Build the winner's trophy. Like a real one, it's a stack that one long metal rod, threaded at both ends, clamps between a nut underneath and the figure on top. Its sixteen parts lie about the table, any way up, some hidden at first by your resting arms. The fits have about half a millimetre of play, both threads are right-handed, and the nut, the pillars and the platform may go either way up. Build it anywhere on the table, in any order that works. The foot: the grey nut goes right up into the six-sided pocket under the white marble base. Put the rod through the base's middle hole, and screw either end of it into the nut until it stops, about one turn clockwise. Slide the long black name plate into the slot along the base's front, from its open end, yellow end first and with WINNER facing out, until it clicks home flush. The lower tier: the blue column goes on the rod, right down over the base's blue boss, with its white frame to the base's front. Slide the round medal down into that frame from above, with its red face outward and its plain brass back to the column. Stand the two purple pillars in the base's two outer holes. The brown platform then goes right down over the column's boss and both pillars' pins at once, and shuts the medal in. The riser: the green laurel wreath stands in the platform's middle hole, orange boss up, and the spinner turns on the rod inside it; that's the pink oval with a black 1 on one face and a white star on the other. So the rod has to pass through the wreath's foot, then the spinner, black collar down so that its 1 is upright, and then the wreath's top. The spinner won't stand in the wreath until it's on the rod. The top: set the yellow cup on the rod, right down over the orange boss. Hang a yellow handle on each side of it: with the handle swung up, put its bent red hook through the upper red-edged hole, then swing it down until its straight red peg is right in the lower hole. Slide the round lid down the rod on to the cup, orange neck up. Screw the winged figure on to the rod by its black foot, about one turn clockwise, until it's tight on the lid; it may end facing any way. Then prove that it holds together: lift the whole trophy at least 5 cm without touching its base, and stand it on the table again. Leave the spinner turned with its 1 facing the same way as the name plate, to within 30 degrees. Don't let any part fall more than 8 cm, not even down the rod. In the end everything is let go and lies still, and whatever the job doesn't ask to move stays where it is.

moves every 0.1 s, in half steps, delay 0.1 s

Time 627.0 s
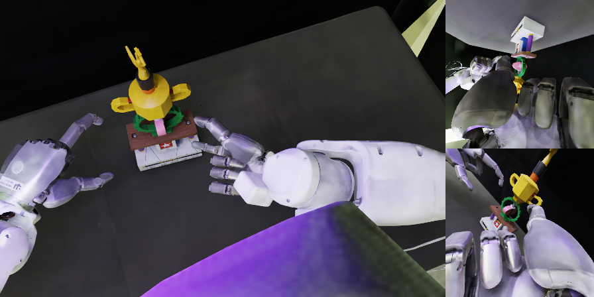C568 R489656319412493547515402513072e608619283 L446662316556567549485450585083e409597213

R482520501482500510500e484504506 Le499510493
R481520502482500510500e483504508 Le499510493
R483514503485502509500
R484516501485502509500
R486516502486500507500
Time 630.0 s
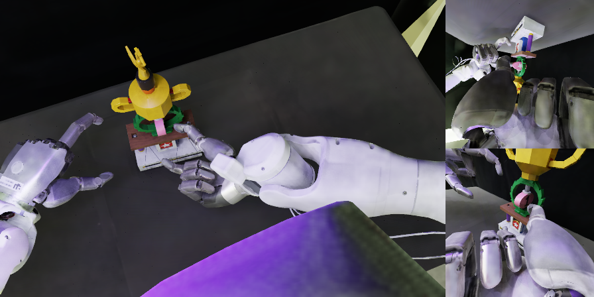C568 R477670321415495552535421550072e596628283 L446662316556567549485450585083e408599211

hold
hold
R486500496
R476500494
R478498495
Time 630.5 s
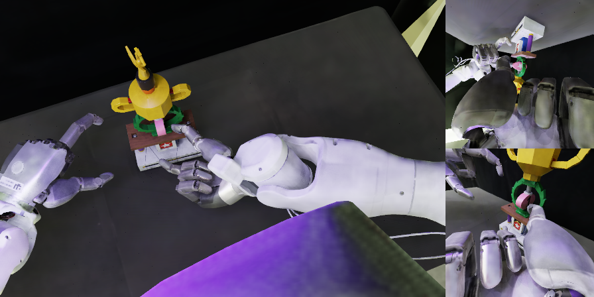C568 R474670320415494552536422551072e594629283 L446662316556567549485450585083e408600211

R484500491
R487500490
R487502490
R484502491
R483502494
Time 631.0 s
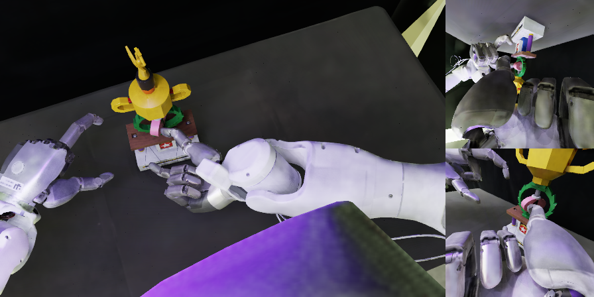C568 R470670318415494552536422551072e591630283 L446662316556567549485450585083e408600211

R482500496
R483500499
R483500503
R484500506
R484500506
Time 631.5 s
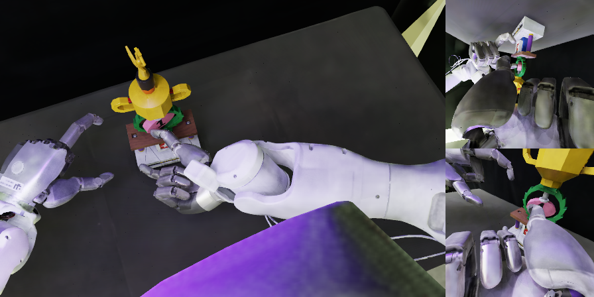C568 R466670319415494552536421550072e587631283 L446662316556567549485450585083e408600211

R489502504
hold
R510500493
R518500489
R519504491
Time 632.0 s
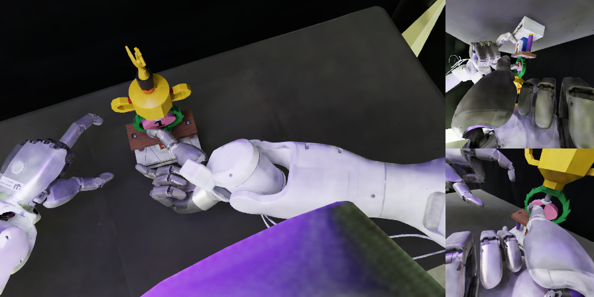C568 R466670318415495552536422551072e587631283 L446662316556567549485450585083e408600211

R513502495
R510500492
R509500489
R508500488
R507500490
